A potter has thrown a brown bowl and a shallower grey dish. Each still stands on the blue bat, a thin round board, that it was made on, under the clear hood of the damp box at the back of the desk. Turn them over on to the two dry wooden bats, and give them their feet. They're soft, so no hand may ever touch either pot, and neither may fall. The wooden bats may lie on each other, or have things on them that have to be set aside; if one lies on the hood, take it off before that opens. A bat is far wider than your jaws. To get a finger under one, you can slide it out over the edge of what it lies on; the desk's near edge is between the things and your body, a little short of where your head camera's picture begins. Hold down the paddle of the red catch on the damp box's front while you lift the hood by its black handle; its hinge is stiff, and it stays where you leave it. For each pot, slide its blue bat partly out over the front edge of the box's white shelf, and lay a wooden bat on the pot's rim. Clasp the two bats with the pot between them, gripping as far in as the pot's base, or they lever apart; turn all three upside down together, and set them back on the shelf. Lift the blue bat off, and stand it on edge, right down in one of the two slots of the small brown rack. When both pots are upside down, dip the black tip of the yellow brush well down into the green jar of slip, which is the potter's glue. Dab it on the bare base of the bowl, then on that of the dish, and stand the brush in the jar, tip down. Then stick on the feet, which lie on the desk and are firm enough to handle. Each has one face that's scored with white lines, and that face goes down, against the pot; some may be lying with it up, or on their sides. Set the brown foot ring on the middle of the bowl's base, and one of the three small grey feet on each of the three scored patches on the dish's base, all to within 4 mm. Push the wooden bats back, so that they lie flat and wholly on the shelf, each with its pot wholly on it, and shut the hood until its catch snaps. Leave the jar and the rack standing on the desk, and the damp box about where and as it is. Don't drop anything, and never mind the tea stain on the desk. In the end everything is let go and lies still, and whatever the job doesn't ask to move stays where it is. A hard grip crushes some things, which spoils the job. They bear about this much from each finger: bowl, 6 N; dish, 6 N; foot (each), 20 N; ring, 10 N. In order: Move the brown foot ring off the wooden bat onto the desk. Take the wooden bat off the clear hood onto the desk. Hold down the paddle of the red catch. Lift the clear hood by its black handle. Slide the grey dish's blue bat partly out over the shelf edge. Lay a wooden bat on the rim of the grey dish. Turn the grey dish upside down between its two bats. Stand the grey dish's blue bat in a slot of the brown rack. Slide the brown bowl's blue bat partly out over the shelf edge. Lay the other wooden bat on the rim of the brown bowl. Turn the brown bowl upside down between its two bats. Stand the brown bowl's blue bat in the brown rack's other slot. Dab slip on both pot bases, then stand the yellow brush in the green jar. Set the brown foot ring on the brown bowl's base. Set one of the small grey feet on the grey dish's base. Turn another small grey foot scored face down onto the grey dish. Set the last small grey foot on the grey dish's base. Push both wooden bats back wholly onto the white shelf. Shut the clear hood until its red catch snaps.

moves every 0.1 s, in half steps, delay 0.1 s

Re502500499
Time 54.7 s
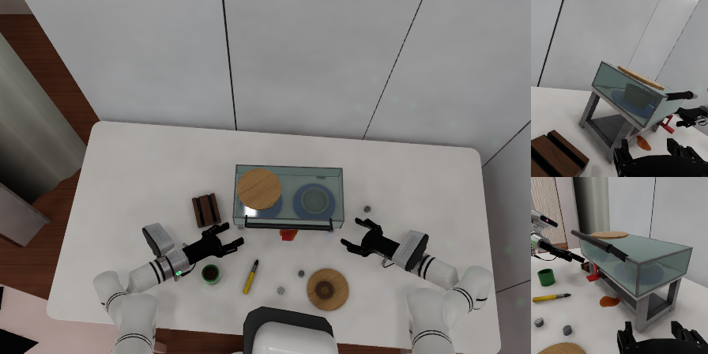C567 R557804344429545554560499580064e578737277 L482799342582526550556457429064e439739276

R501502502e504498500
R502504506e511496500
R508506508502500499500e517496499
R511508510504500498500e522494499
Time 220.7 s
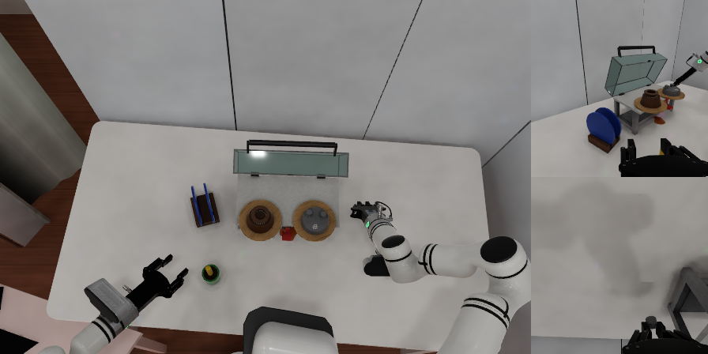C567 R565797360500580561400500500015e600692296 L449781317560538570576500435045e411724214

R440420467
R434424463
R426436460
R421444458
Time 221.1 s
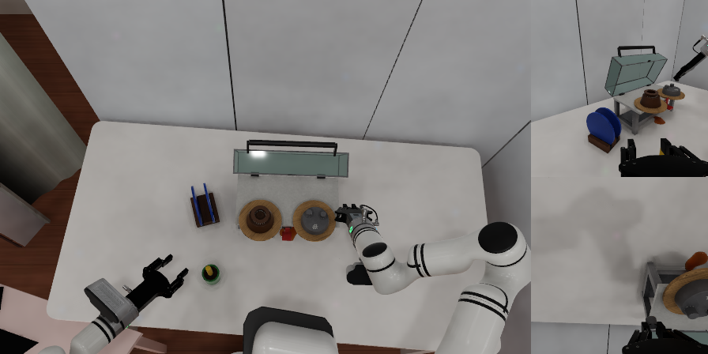C567 R552781352501579561400500502015e594684301 L449781317560538570576500435045e411724214

R414474457
R413498459
R434522472
R458532488
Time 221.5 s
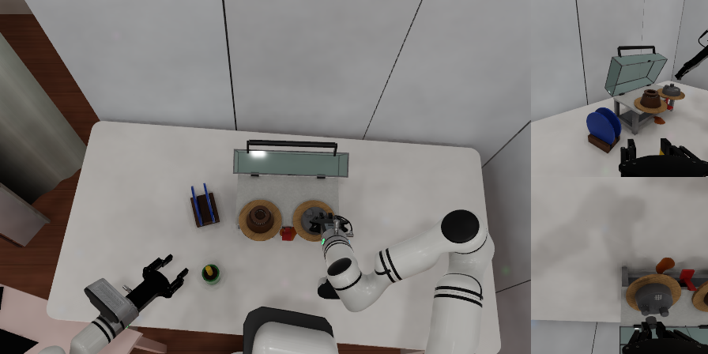C567 R536776345501579561400500502015e581685306 L449781317560538570576500435045e411724214

R484520498
R493506499
hold
hold
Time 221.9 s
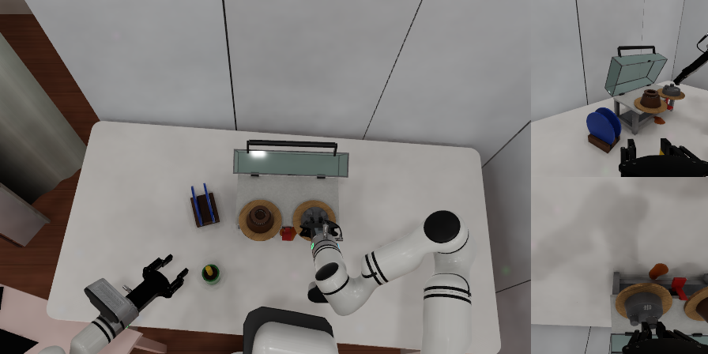C567 R533780344501579561400500501015e576689307 L449781317560538570576500435045e411724214

R500512500
R500524500
R497522497
R497516497
R497510499
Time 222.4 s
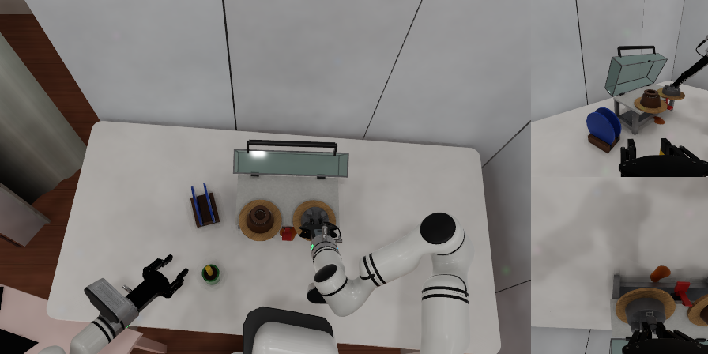C567 R533783344501579561400501501015e575691307 L449781317560538570576500435045e411724214

R499508498
R500504500
hold
R498500501500500500514
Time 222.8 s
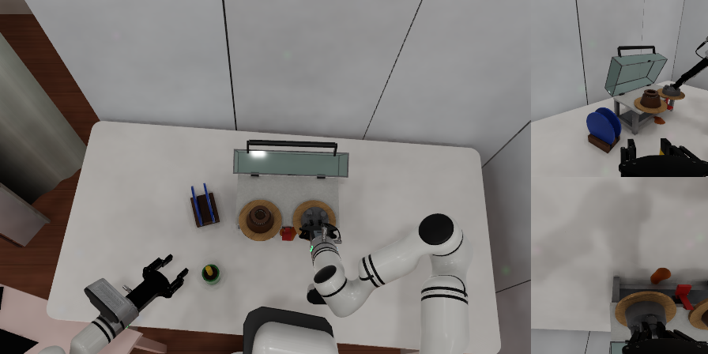C567 R533785344501579561400500501015e575692307 L449781317560538570576500435045e411724214

R500500500500500500510
R500500500500500500505
hold
hold
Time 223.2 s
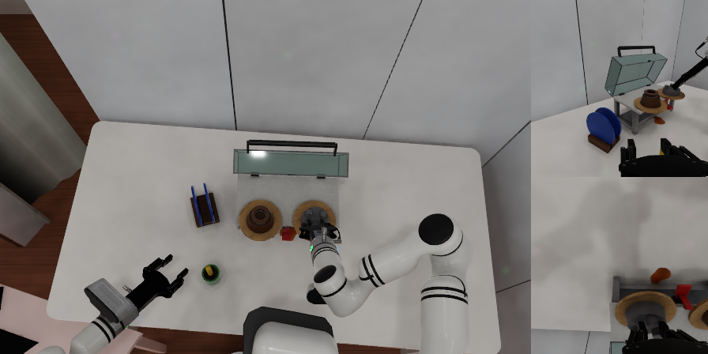C567 R533785344501579561400500501025e575692307 L449781317560538570576500435045e411724214

hold
R499486498 L514500503513510520500
R500472496 L527502508526520541500
R504462498 L543504510537528556460
R504462500 L549506512544534566460
R494478481499488492500 L553504512545538568469
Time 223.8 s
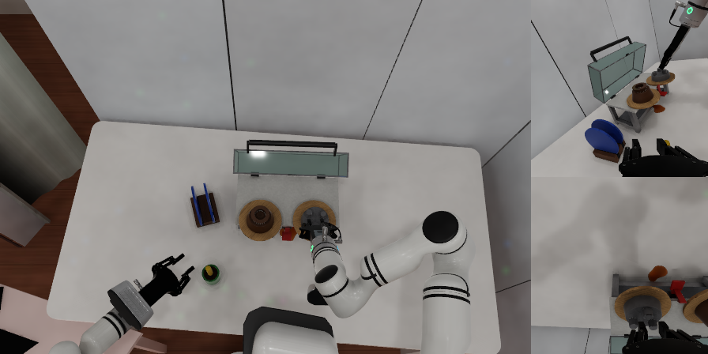C567 R532780342500579561400500501025e576689307 L454781319559542569562532428031e412724213

R484494459494474485500 L550504515545540570489
R479530441494468492476 L551504517545544570500
R477558436497464499476 L551504517545544570500
R487576445501460506488 L551504517543546571500
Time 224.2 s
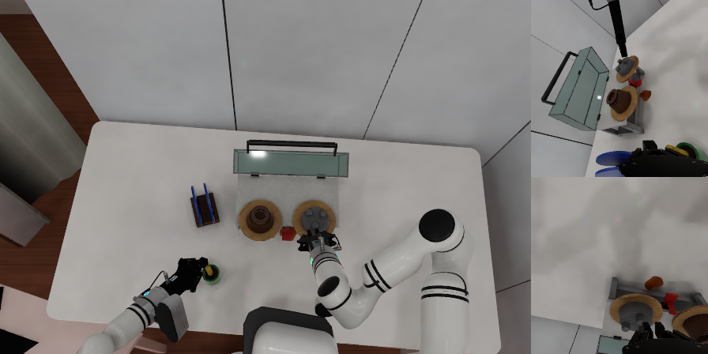C567 R530782334495581559402507482006e575688307 L467784321556550566504578437000e413727216

R498580464506458513500 L550504520543550571500e497520538
R513556486506470513500 L551504522545552568500e509530542
R519530503505478511500 L554508518542552567500
R515510509505490507500 L555512517541554565500
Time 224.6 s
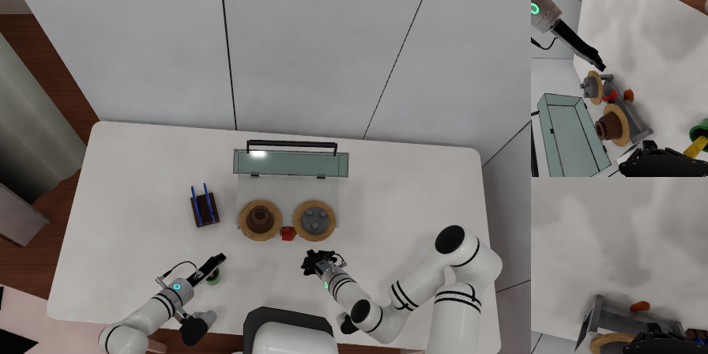C567 R529795327473578557410501456000e586698303 L477786323552558563444579473000e413731224

R511502504 L558512519540556563500
L556516519538558564500
L556516519538558562500
L552520519533556557500
